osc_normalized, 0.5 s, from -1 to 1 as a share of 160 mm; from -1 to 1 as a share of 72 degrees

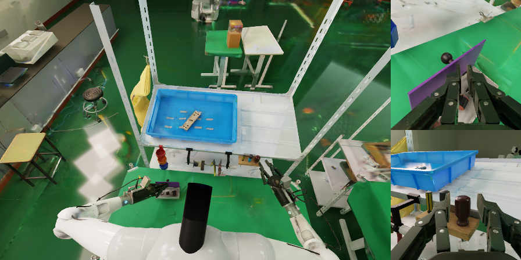R 477 -380 325, 90 41 14, 41 -91 4, 38. L 421 176 93, 55 -73 -41, -70 -67 26, 9. Camera -117 1 1281, 65 1 -76, 4 -100 3

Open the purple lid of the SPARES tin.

[0.000, 0.000, 0.000, 0.000, 0.000, 0.000, 0.20, 0.074, 0.003, 0.008, 0.000, 0.000, 0.000, 0.82]
